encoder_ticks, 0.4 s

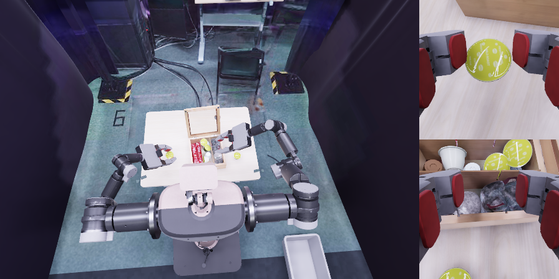R joints -50 84 -113 48 -124 70 -87, 500 -122 120, 13 62 -78, 99 -4 13, 67. L joints -94 -80 124 -124 -21 83 30, 455 187 126, 38 -51 -77, -91 -34 -23, 50. Camera -159 -17 1466, 47 -3 -88, -7 -100 0
1475,3008,760,2597,640,2845,1058,67,979,1140,3457,632,1814,2988,2388,50

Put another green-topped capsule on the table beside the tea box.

1478,3007,758,2600,638,2845,1059,69,1050,1150,3412,725,1796,2860,2481,49
